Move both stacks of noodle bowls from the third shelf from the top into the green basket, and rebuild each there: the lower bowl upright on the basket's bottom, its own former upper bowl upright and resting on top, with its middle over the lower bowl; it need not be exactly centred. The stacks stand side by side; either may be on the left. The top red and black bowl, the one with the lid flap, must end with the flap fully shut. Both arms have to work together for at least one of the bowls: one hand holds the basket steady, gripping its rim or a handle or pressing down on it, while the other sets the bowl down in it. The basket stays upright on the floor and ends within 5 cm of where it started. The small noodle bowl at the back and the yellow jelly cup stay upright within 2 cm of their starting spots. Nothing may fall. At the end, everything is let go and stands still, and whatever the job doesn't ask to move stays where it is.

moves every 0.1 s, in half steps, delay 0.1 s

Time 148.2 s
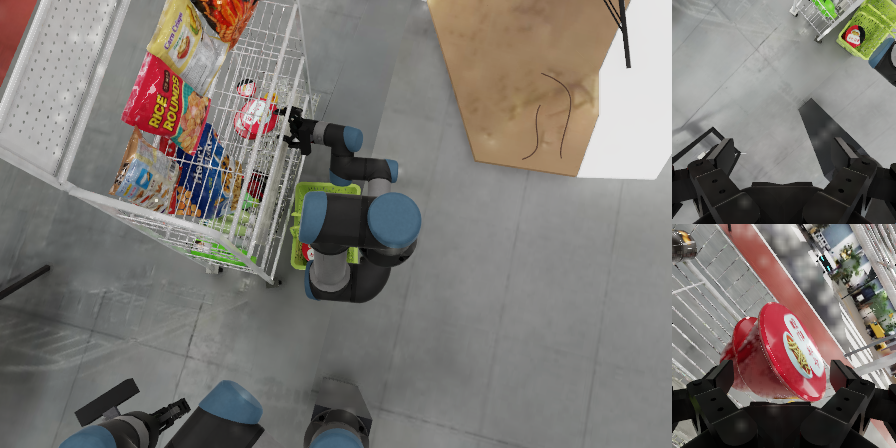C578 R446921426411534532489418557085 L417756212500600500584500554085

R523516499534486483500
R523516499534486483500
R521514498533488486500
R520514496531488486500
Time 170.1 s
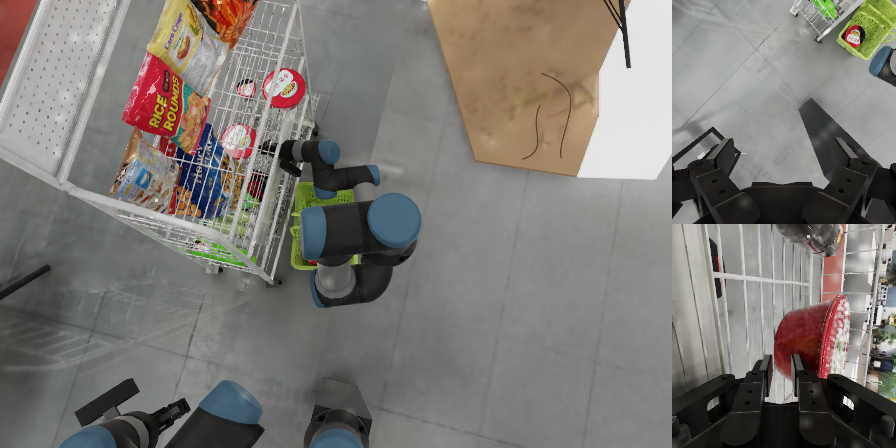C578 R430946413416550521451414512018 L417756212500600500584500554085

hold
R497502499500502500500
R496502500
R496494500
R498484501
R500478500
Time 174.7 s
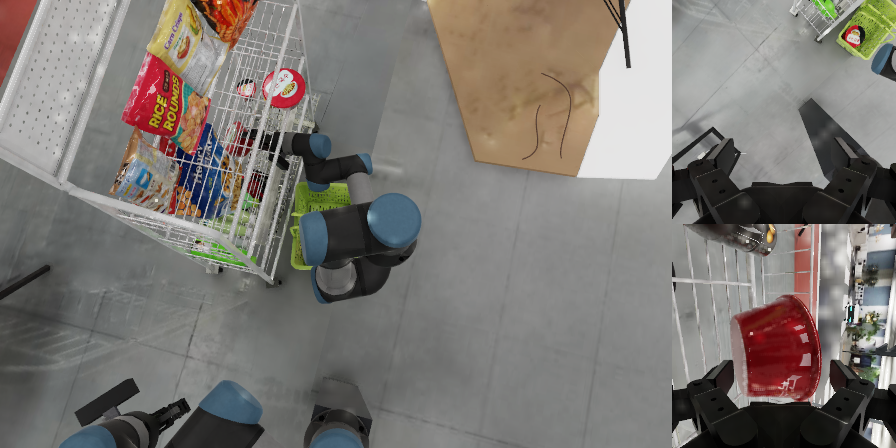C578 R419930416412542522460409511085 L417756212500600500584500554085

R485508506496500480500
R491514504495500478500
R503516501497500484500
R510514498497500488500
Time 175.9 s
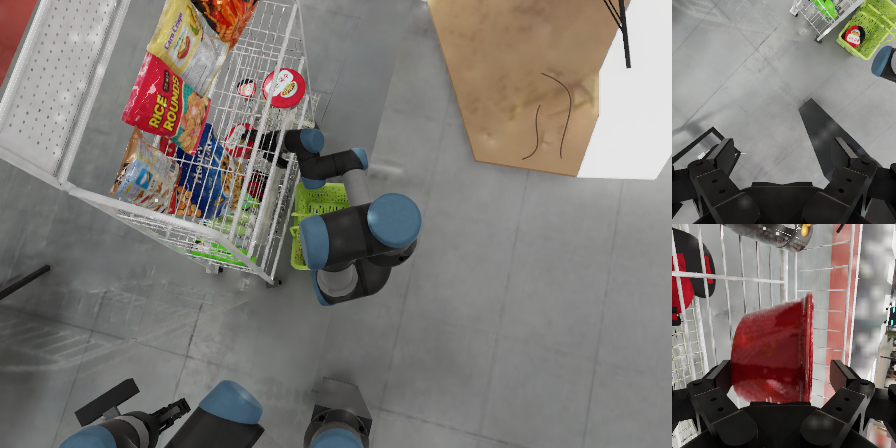C578 R420937416422559520443419515085 L417756212500600500584500554085

R503506497499498498500
R505510496
R505508496500500496500
R504506498
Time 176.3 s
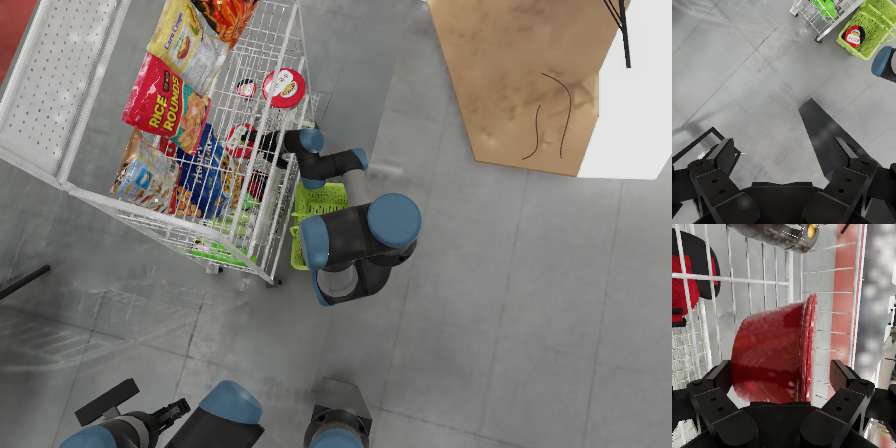C578 R421939416422560519442420515085 L417756212500600500584500554085

R504506498
R504506498
R504506498
R504506498499500498500
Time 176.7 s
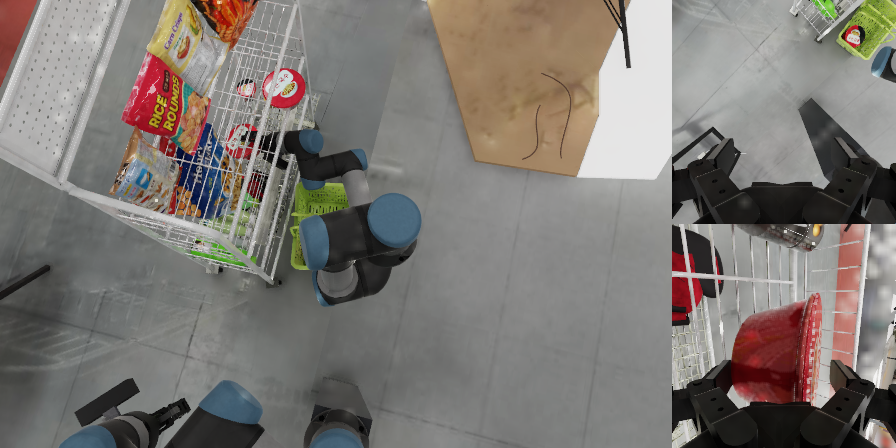C578 R421940416423561519441421515085 L417756212500600500584500554085

R504508498
R504506498
R502506499499500498500
R502504499
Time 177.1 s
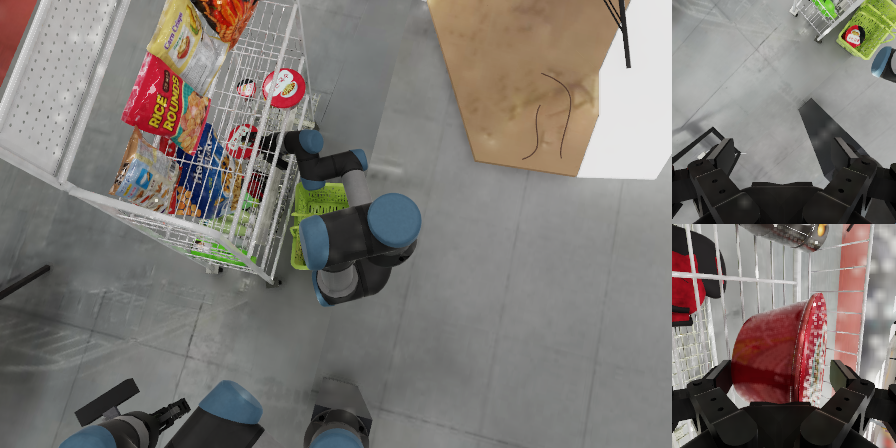C578 R421941415424562519440421516085 L417756212500600500584500554085

R502506499
R502504499501500497500
R502506499
R503502501
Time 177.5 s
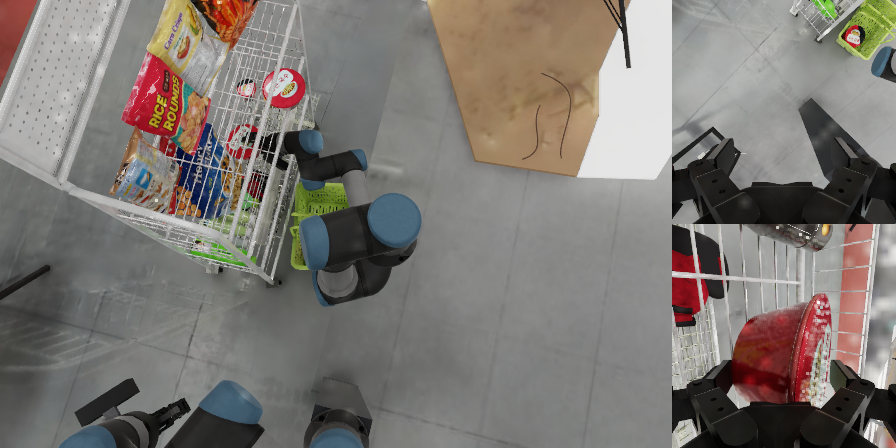C578 R422942415425563519439422516085 L417756212500600500584500554085

hold
hold
hold
R500498500500500500473
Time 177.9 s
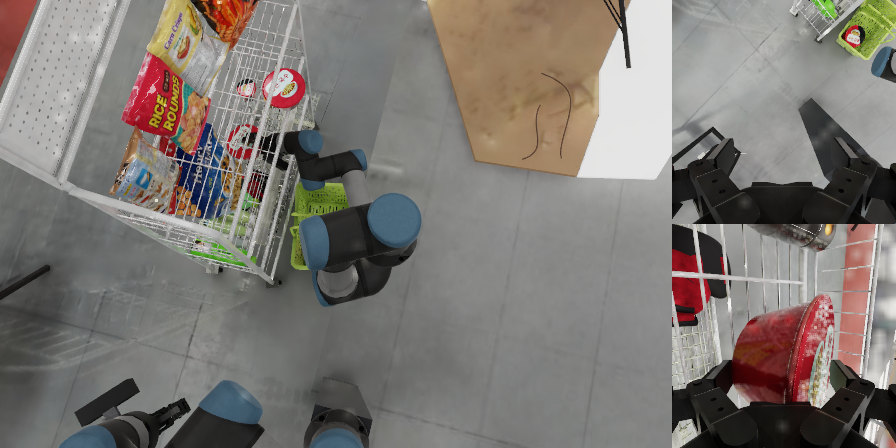C578 R422942415425563519439422516085 L417756212500600500584500554085

R500498500500500500473
R500498500500500500476
R502498499500500500485
R500498500500500500485
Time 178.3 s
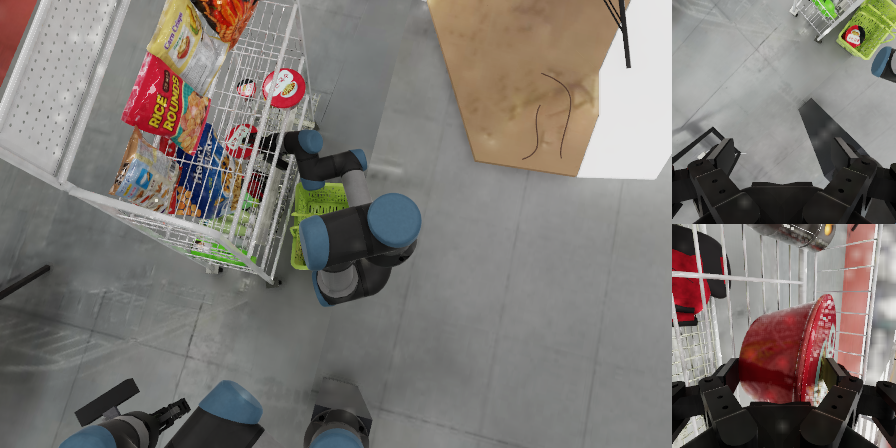C578 R422942415425563519439422516073 L417756212500600500584500554085

R500500500500500500485
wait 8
R500490500
R500478500
R515468495
R531466491
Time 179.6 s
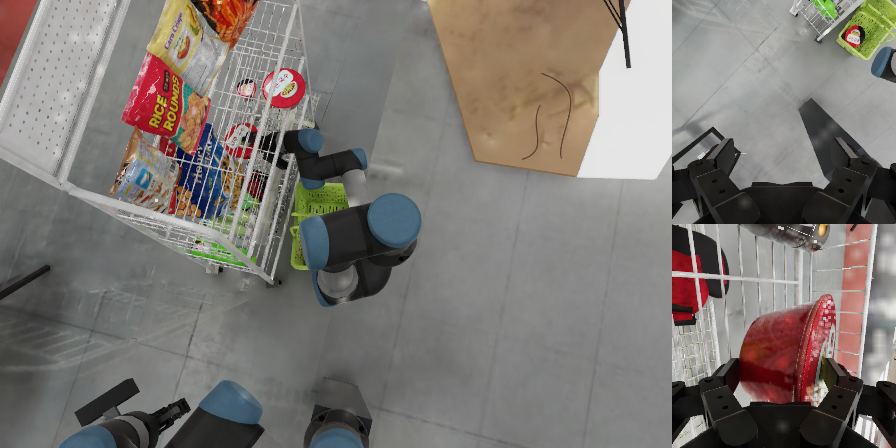C578 R422939415425563519439422516073 L417756212500600500584500554085

R527476492
R512488497
hold
hold
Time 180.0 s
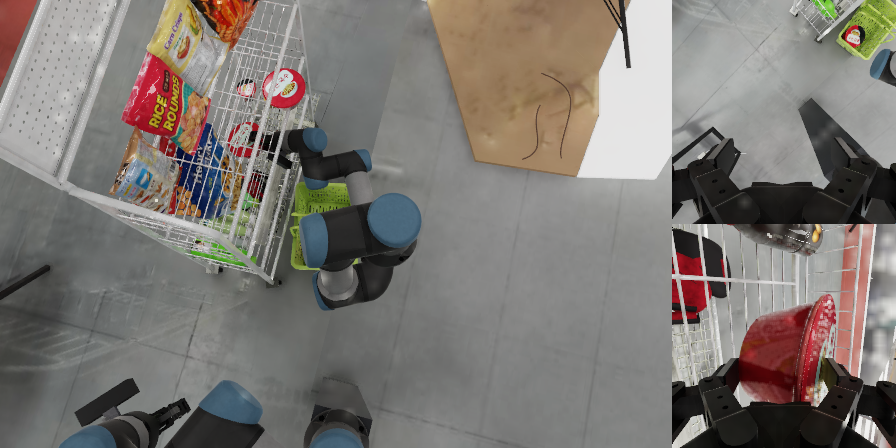C578 R425936414425563519439422516073 L417756212500600500584500554085

R511498500
R536502497501498497490
R569504494500496496490
R595502487499494494490
R607496480499494494490
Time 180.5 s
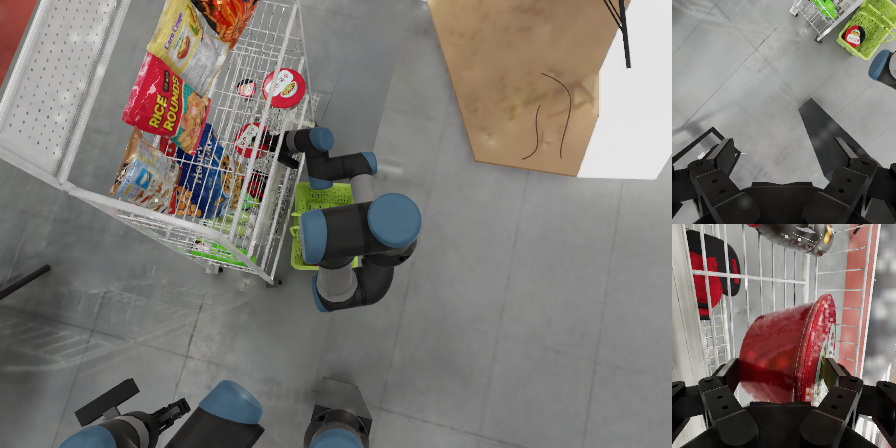C578 R436937414426565517437424515073 L417756212500600500584500554085

R604490472500494496490
R591486469502494499490
R570484472
R543488479
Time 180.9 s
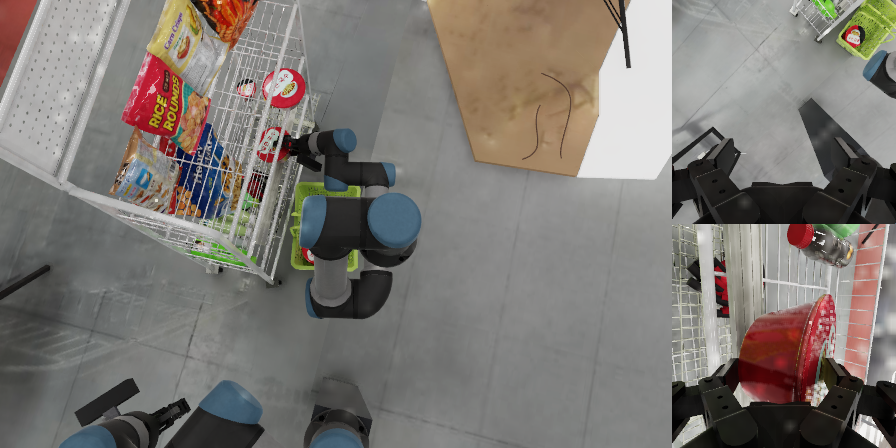C578 R454934408426566515435425512073 L417756212500600500584500554085

R519494489
R505498496
hold
hold
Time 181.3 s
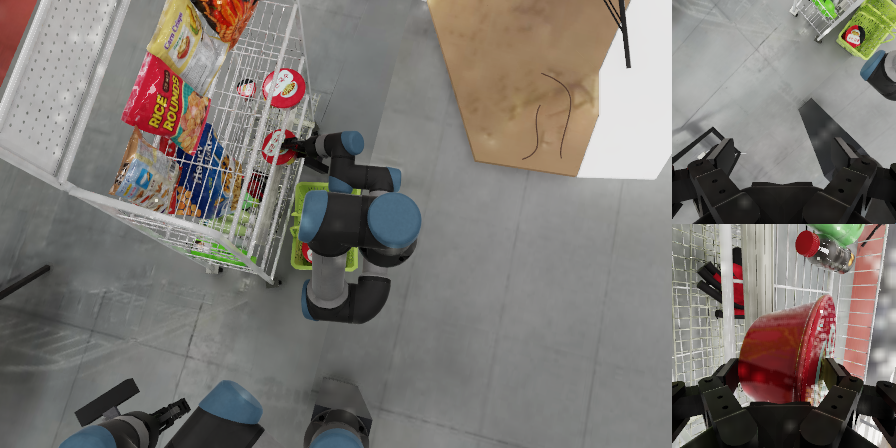C578 R455934407426566515435425512073 L417756212500600500584500554085

hold
R509500500
R534502498
R567504495498502501490
R592504486498504501490
R600500480498506501490
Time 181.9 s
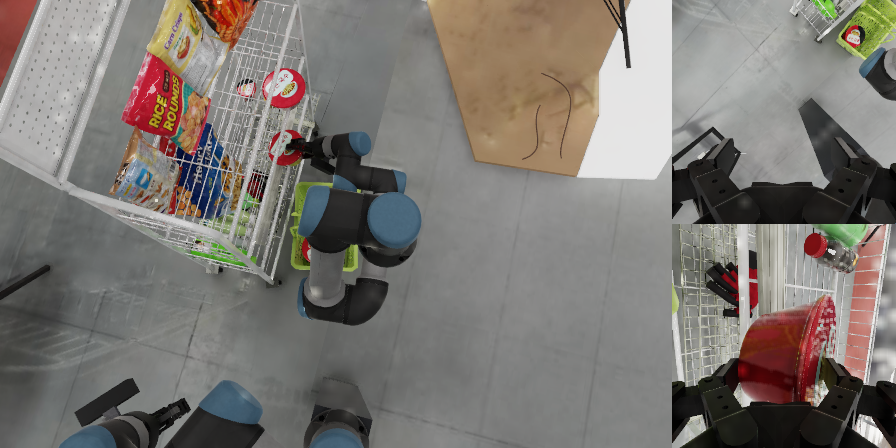C578 R465934406426566515436425513073 L417756212500600500584500554085

R595494474499506503490
R581490471500506504490
R562490473502506506490
R538492481502504504490
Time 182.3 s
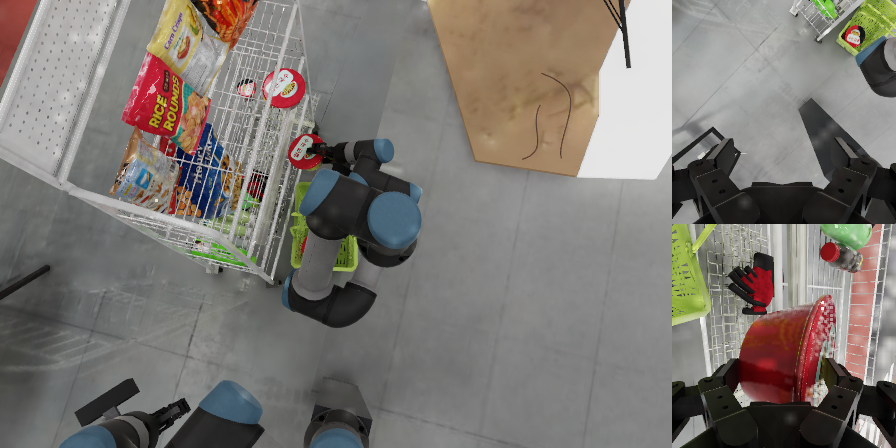C578 R481933401425564518438423516073 L417756212500600500584500554085

R517496493
R504498498
hold
hold
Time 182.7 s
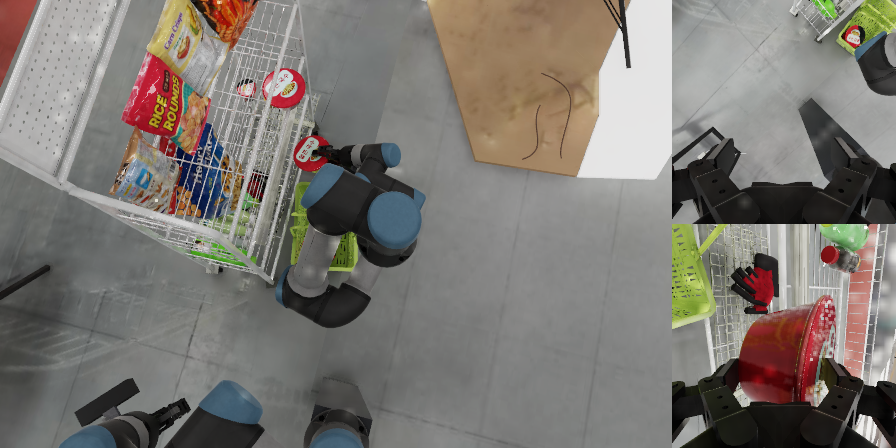C578 R483932400425563519439423516073 L417756212500600500584500554085

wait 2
R500504500502498499490
R498512496507490495490
R498524490514478487490
R495534485522466481490
R496544482527456477490
R496552480532448473490
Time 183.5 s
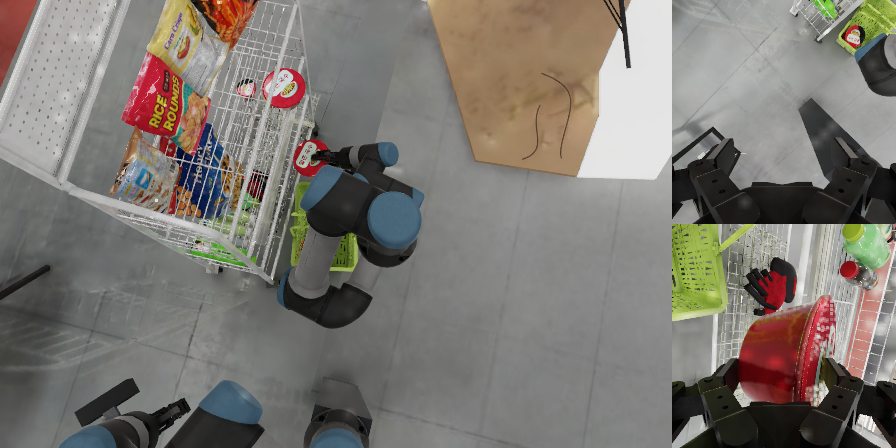C578 R482937398428569513430428494073 L417756212500600500584500554085

R498556479534440472490
R498558479536436471490
R501558482536432471490
R504556483536432471490
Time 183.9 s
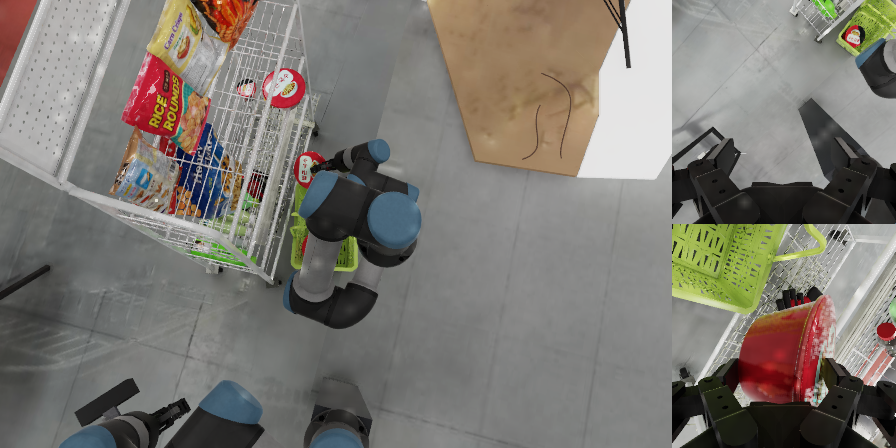C578 R482947394439579503429448452073 L417756212500600500584500554085

R505552487533432475490
R506546489528436479490
R505540491524444481490
R506532493520452485490
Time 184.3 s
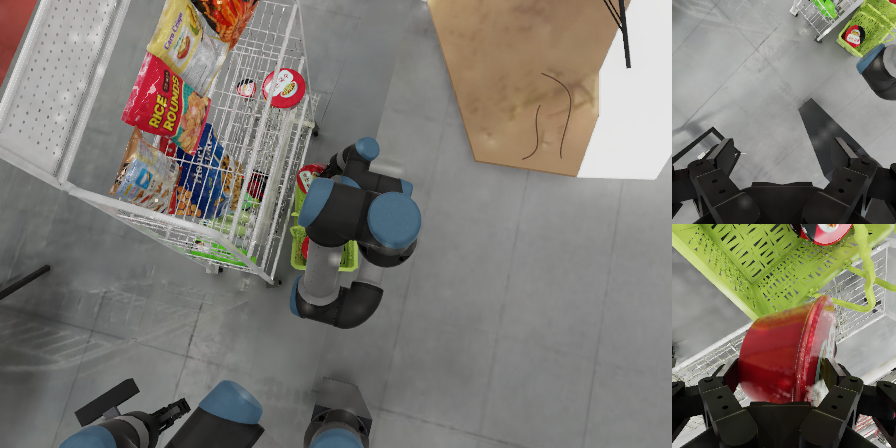C578 R483956392451587497450469419073 L417756212500600500584500554085

R503526497514464487490
R502516499508476492490
R499508498505490496490
hold
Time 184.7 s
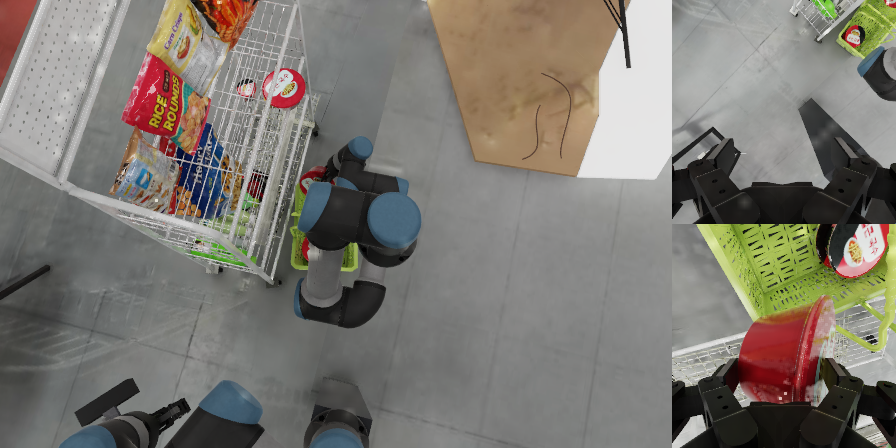C578 R484959391457590495463478410073 L417756212500600500584500554085

hold
hold
hold
R500504500500496500490
R498510496503488497490
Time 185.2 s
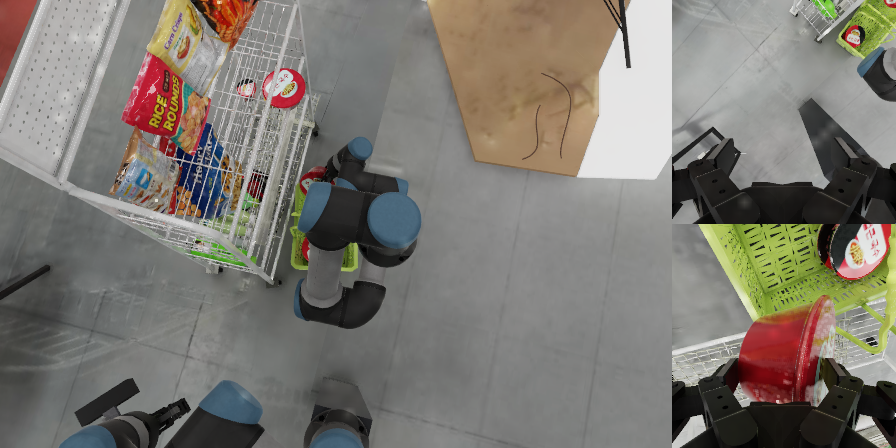C578 R484959391457590495464478409073 L417756212500600500584500554085

R499518492508478494490
R498528486511466491490
R501536482515454489490
R501542478516444487490
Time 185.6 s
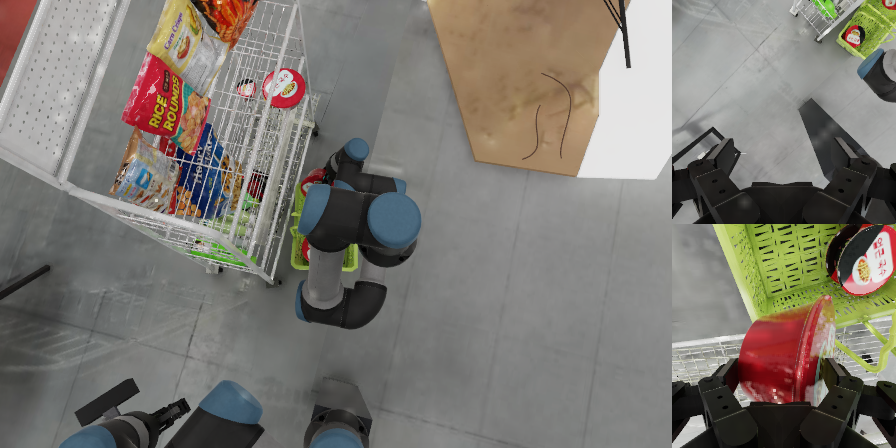C578 R484963389463593494481486403073 L417756212500600500584500554085

R500544476519436483490
R501546473518430481490
R502546475518426481490
R506546478516424482490
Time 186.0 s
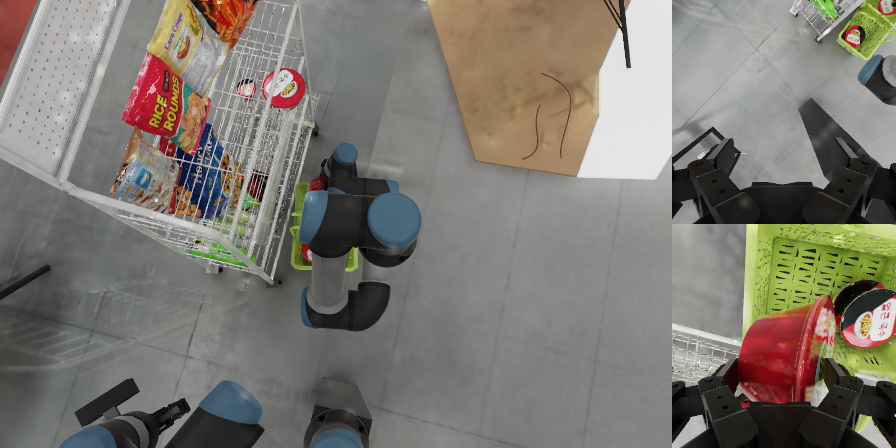C578 R484971385477597492523497403073 L417756212500600500584500554085

R506544478516422482490
R506542480514422483490
R506538480513426484490
R507536482510432483490
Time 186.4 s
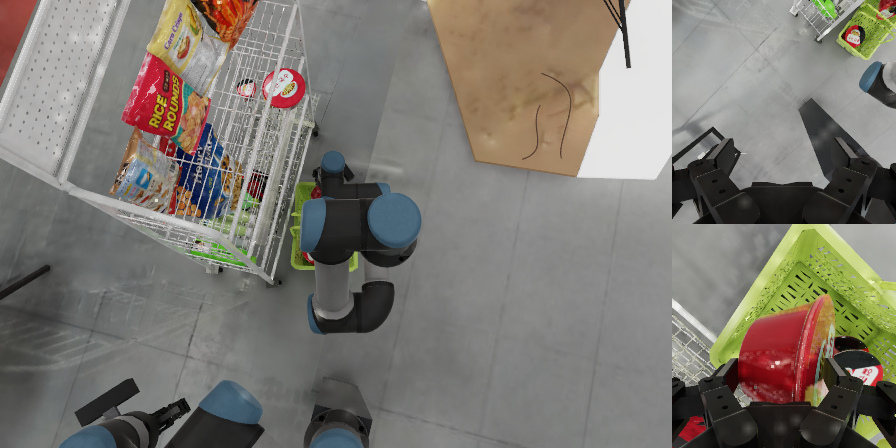C578 R485980380493600494570500428073 L417756212500600500584500554085

R506530484508438483490
R505526487507444486490
R504520489504454489490
R505516491503466492490
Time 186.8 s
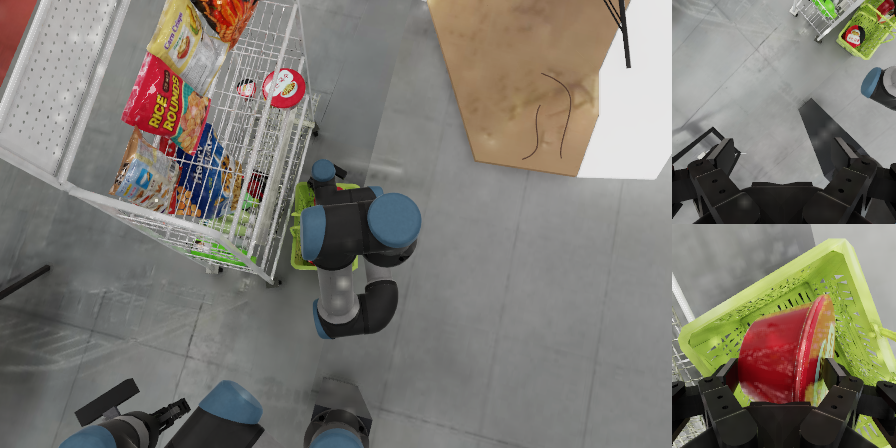C578 R486984379502600497588497453073 L417756212500600500584500554085

R504510494499480494490
R501506497501490497490
hold
hold
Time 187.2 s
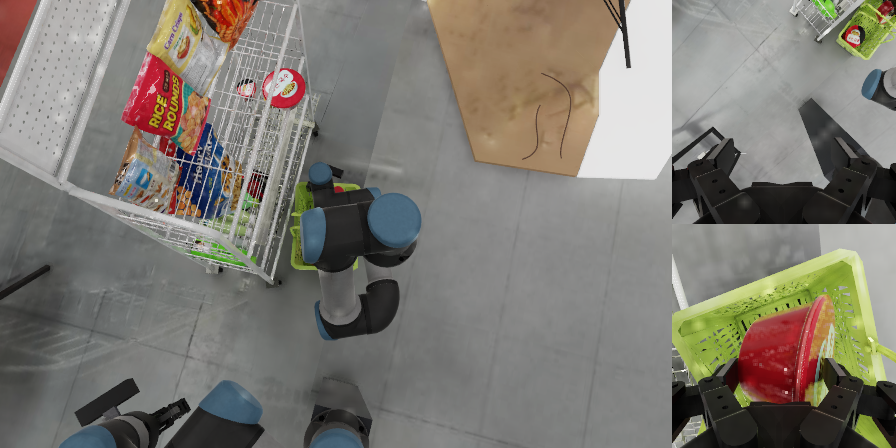C578 R487985378505600498592495461073 L417756212500600500584500554085

hold
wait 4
R502508499497502499490
R501528497494506496490
R501556497490510491490
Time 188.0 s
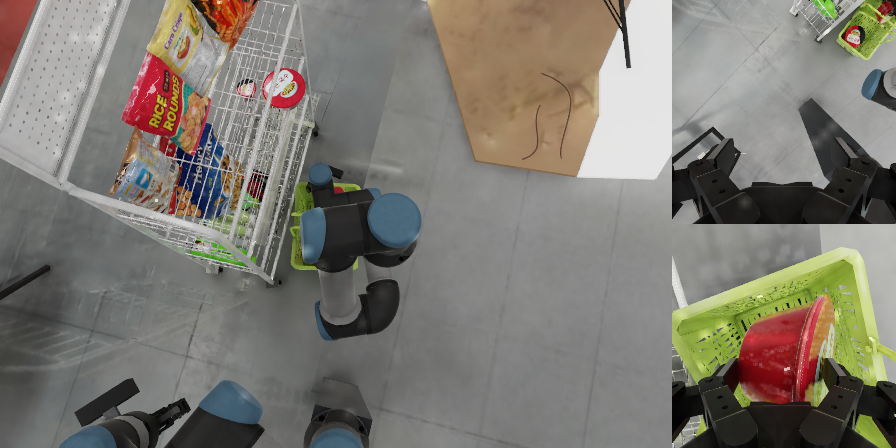C578 R487988377506600496591492460073 L417756212500600500584500554085

R499582498486514489490
R502600499483518486490
R501608497480522480490
R502608495481522476490
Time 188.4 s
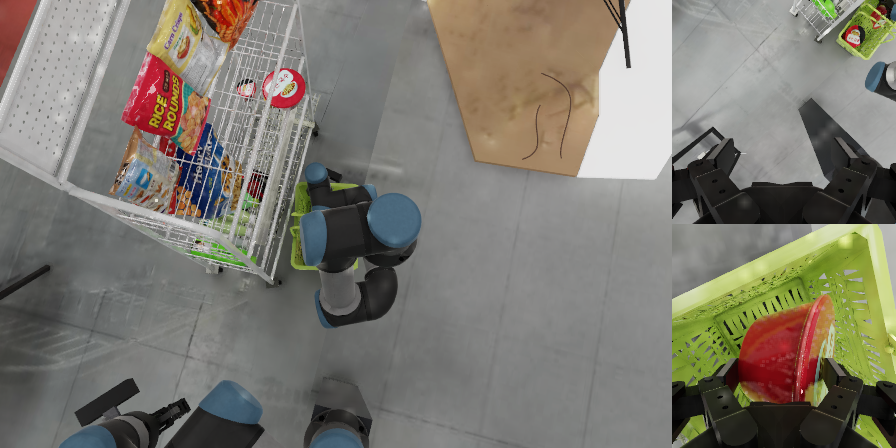C578 R487999376514598485586481453073 L417756212500600500584500554085

R500602496482522473490
R501592493484520472490
R501578493485520471490
R503564492487518471490
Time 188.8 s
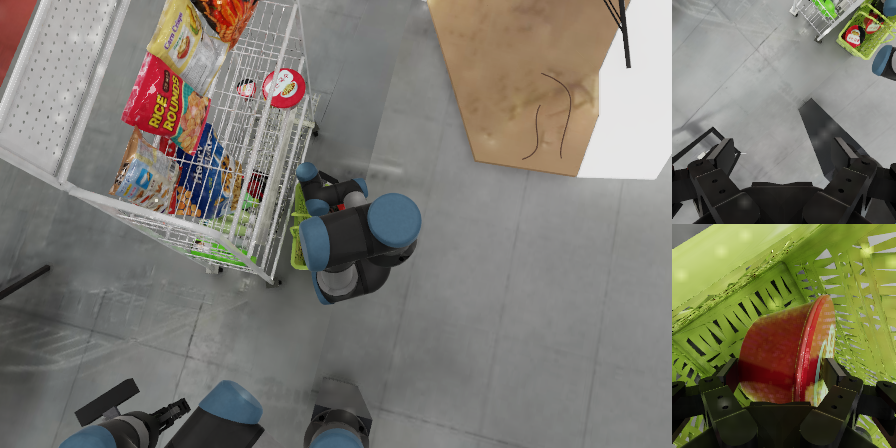C578 R488999373528592471574460446073 L417756212500600500584500554085

R504548494489514474490
R503532497492510477490
R501520497495508483490
R498510501497506488490
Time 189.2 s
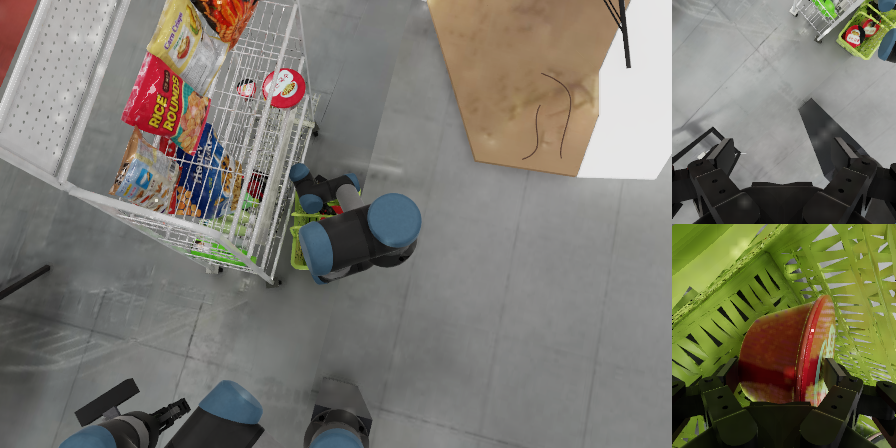C578 R489999371539584463562446443073 L417756212500600500584500554085

R498502505499504494490
R499498507
R498498505
R498498505
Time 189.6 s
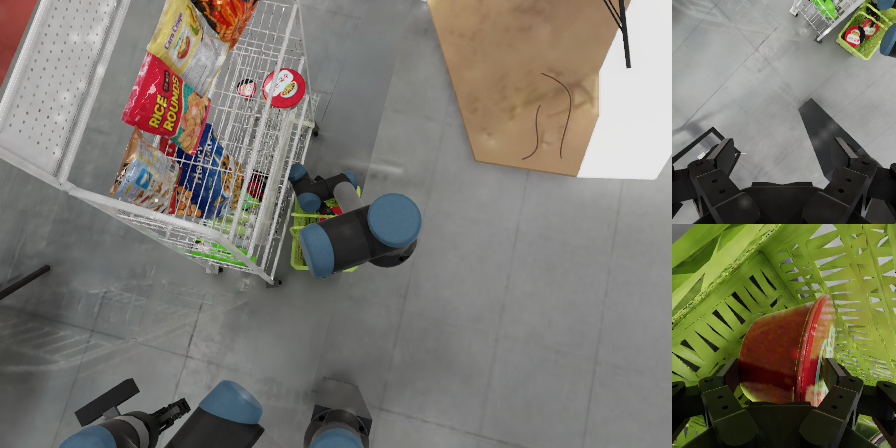C578 R489999371540583462560445443073 L417756212500600500584500554085

R498498505
R498498505
R498498505
R500498504
R500498504
hold
R506500499501498502514
R511500495501498502512
R507492497505500507512
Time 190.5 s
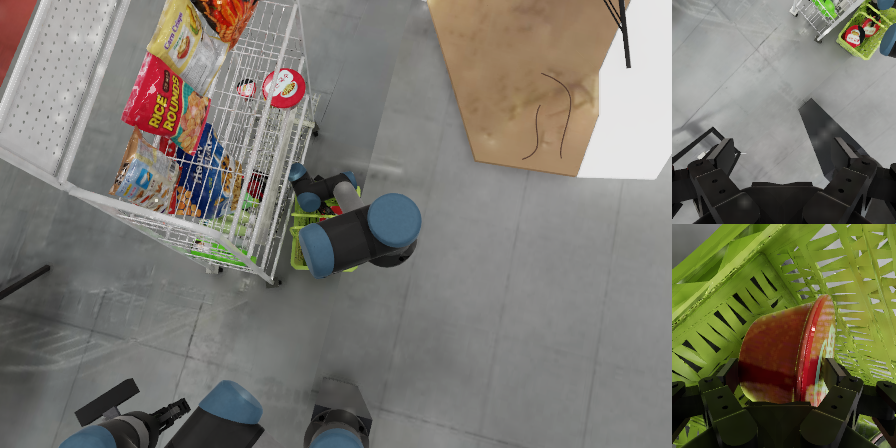C578 R489999371540584463561446443083 L417756212500600500584500554085

R499480503508500509500
R494472507510500513500
R494470507509500511500
R494470507509502511500
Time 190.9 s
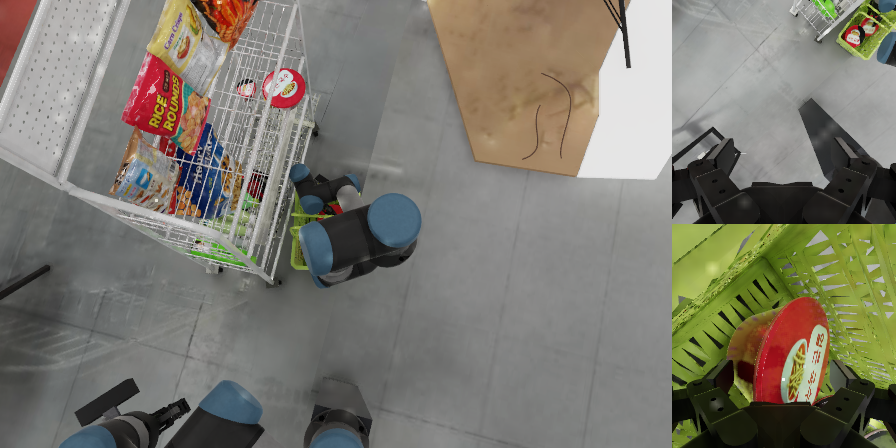C578 R488999373534589468565454440084 L417756212500600500584500554085

R493470505511500510500
R493470505512500512500
R492468506512500512500
R496480502506502508500
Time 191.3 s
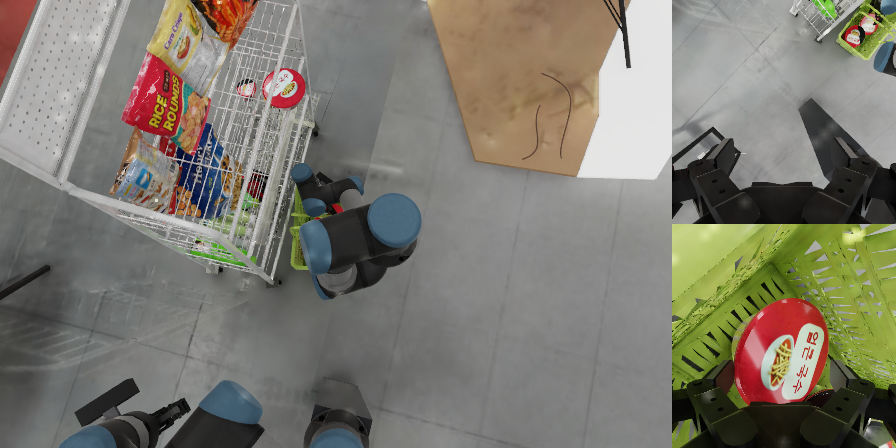C578 R487999374528593474568462437084 L417756212500600500584500554085

R499492498
R503502497
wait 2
R504490500499496498500
R512464503497488493500
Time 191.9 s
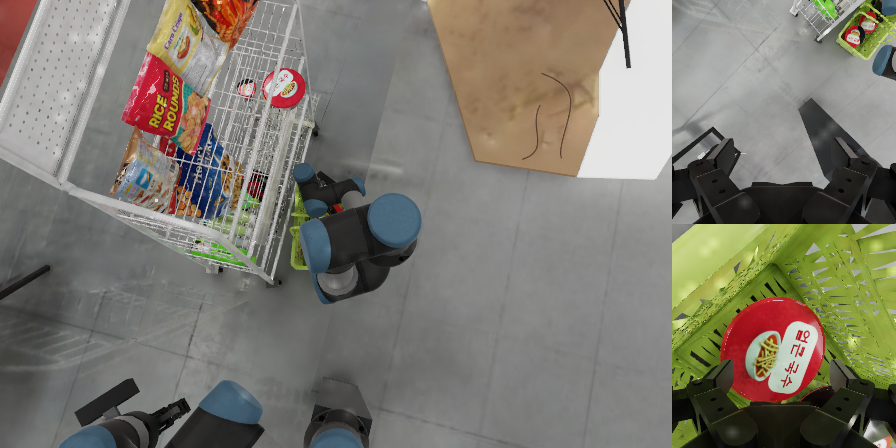C578 R487999374527593475568463436084 L417756212500600500584500554085

R526424509494478485500
R536386508489468481500
R544358507486462478500
R546346502486460478500
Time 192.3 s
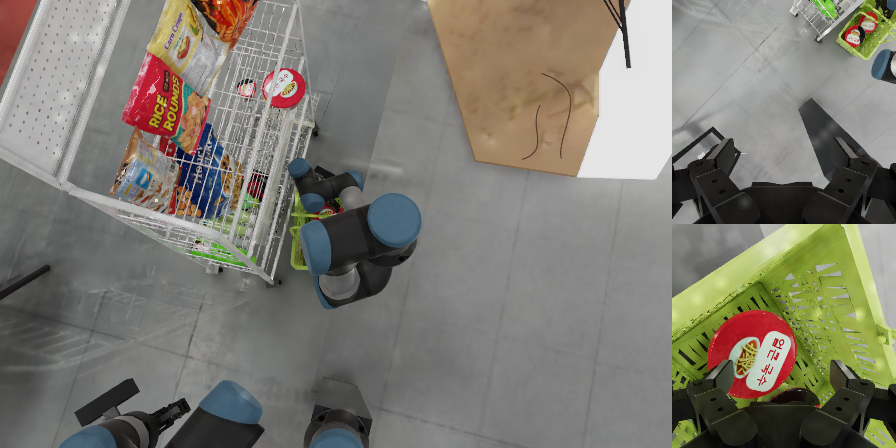C578 R492999376541588475573452452084 L417756212500600500584500554085

R544350496486462478500
R536374493488468481500
R523416492491480489500
R511462495496490495500
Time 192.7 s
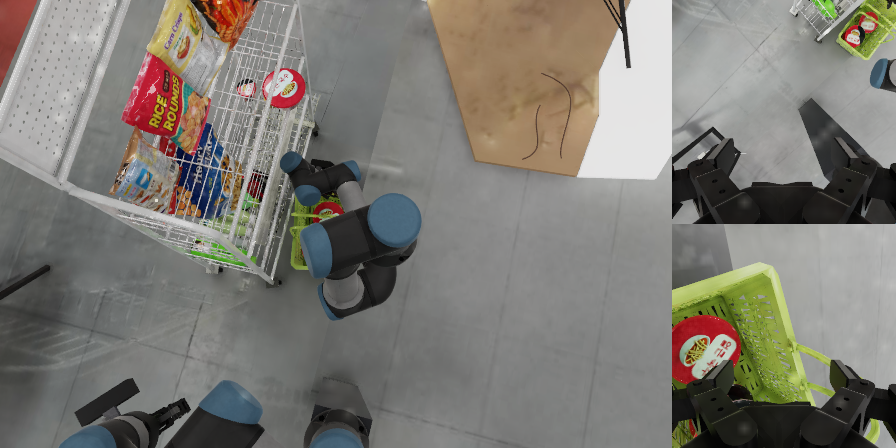C578 R499977376556580479575440471084 L417756212500600500584500554085

R503490497
hold
hold
hold
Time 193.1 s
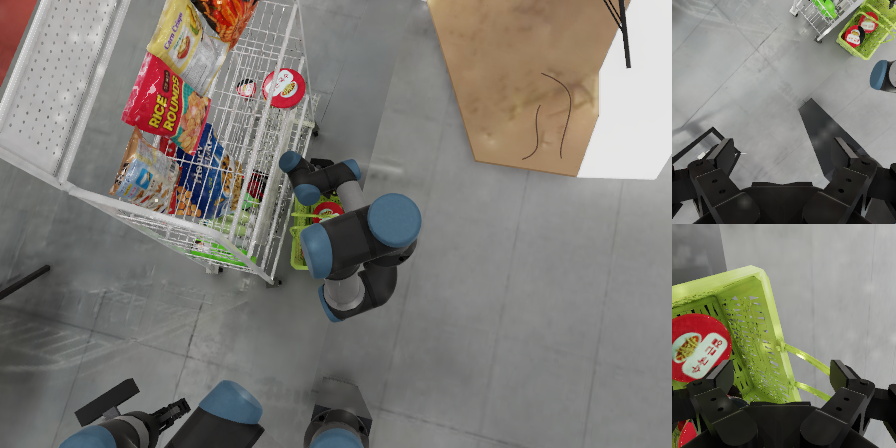C578 R500975376556580479575440472084 L417756212500600500584500554085

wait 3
R499500498503504501500
R499498498505510502500
R499496498509522505500
R499494498512534508500
R497490497516546513500
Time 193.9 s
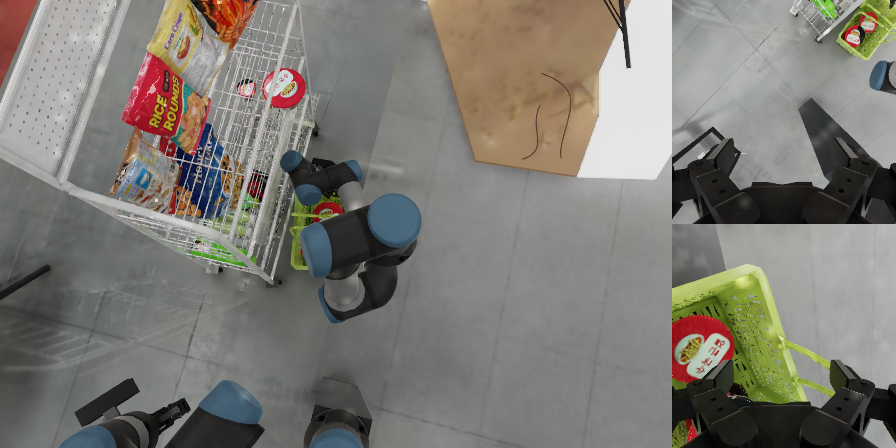C578 R499975375550583476572445458084 L417756212500600500584500554085

R493486499521556513500
R490480502522566515500
R490476507523574514500
R487470510522580516500
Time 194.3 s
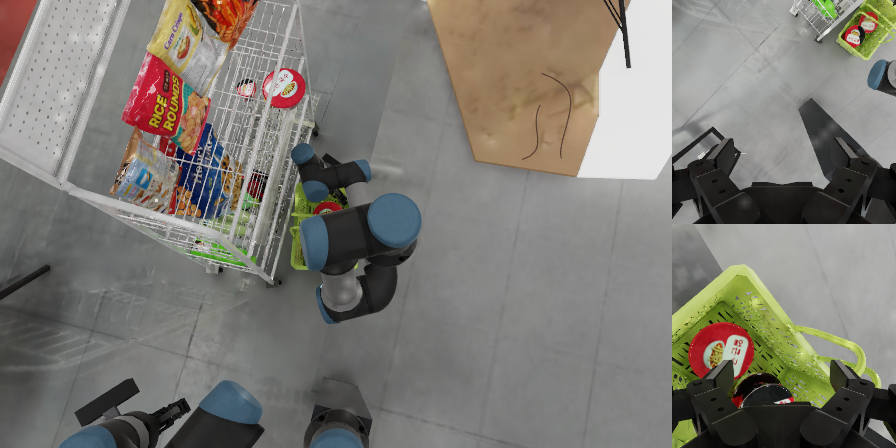C578 R498971375534590471555457429084 L417756212500600500584500554085

R485466515522586516500
R483458521521590519500
R483450525519592518500
R483444531517594519500
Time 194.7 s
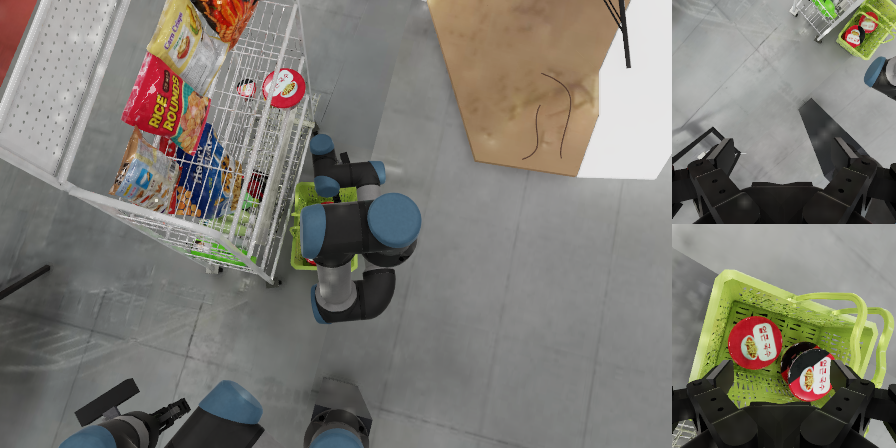C578 R495964379507596473512472405084 L417756212500600500584500554085

R483438536513594520500
R487432541512594523500
R488426542510590522500
R493424544508586523500
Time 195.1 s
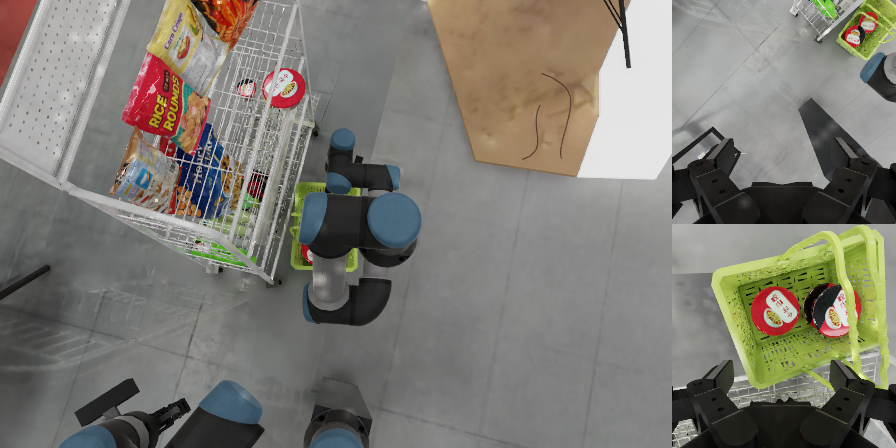C578 R492952385481597484459477412084 L417756212500600500584500554085

R496422545506580524500
R499424544504574524500
R500426541501566523500
R503432536501558522500
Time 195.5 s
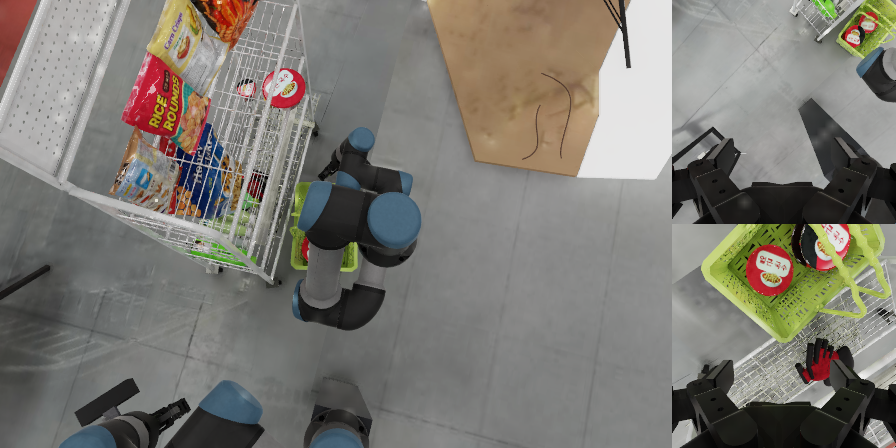C578 R491937394461592502424470442084 L417756212500600500584500554085

R505440533500550520500
R505450526500540515500
R504462520501530513500
R503476512501518508500
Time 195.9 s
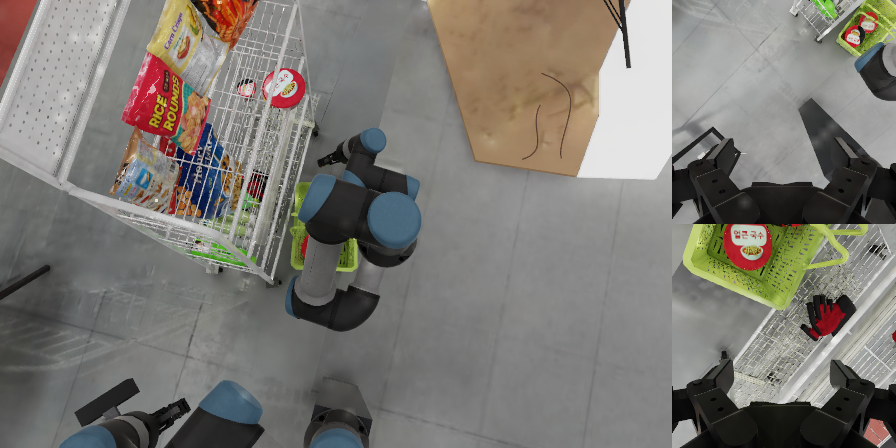C578 R491928398455589512416463460084 L417756212500600500584500554085

R502490506500508504500
R502496504
R503498503
R503498503
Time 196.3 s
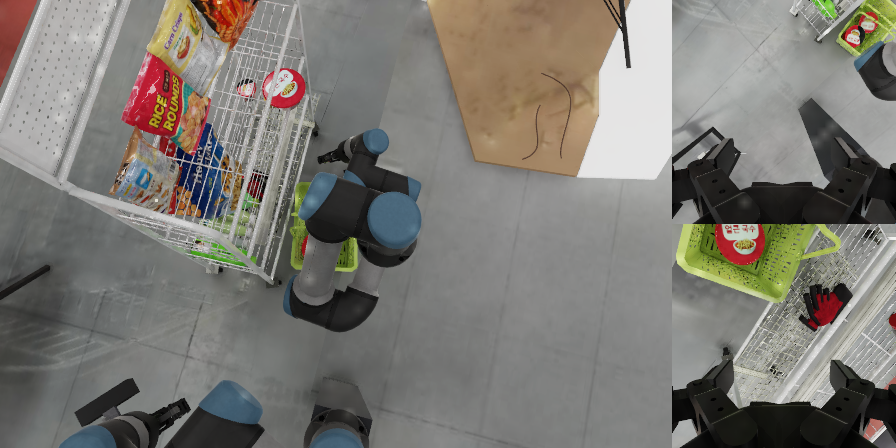C578 R491927398454588513416461463084 L417756212500600500584500554085

R502498504
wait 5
R498494505501504502500
R492478517500514509500
R481452532500526520500
R472428545498538529500
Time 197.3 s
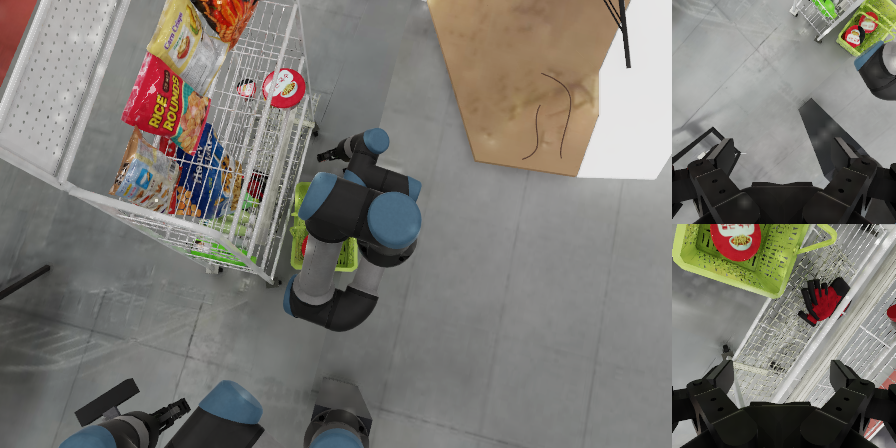C578 R490924401450585516415456470084 L417756212500600500584500554085

R467406554495546539500
R465388559492550547500
R465374559490550552500
R467366554489546555500
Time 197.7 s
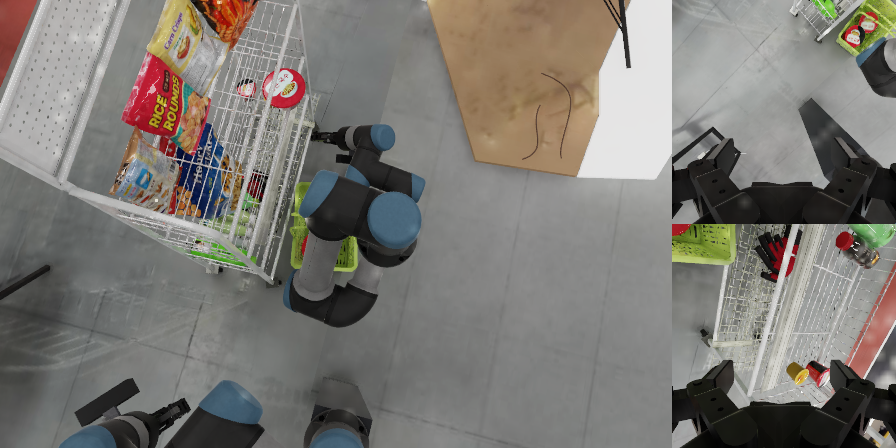C578 R483904411436570531426433496084 L417756212500600500584500554085

R472368547486542554500
R477374538487534551500
R482390530487526545500
R488412518490518537500
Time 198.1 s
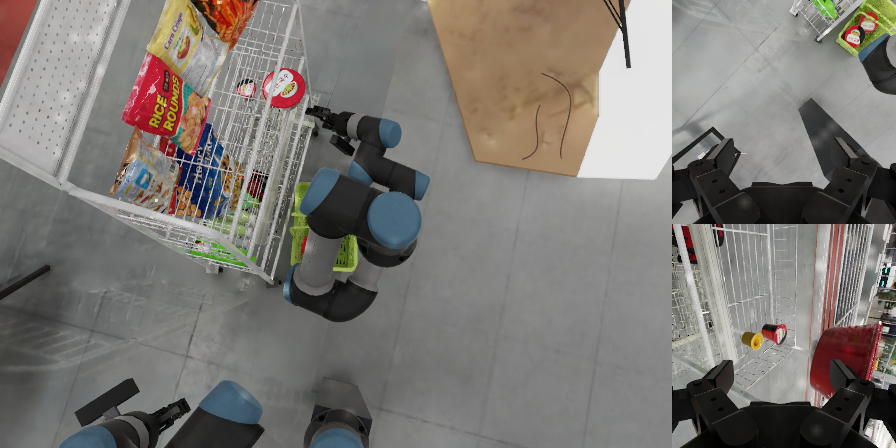C578 R478881418424550542453413517084 L417756212500600500584500554085

R494446511493512523500
R500476504498506510500
R501494502
hold
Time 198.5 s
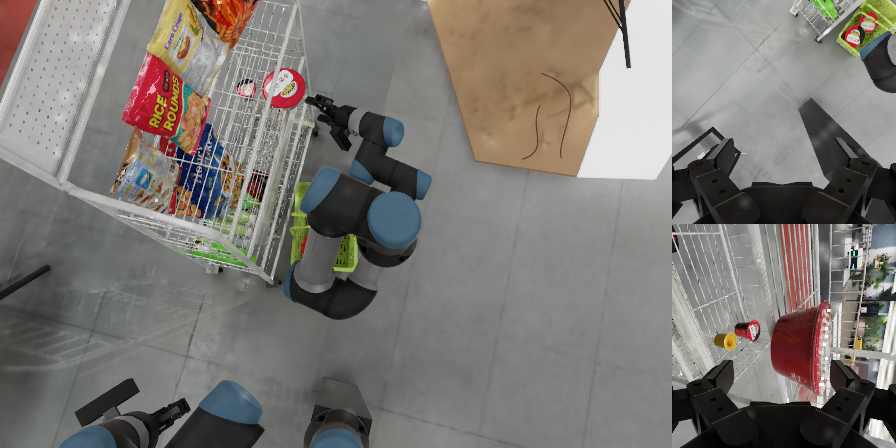C578 R478875420422543545463410522084 L417756212500600500584500554085

hold
hold
R493504505
R478512519499498498500
R455520537498498496500
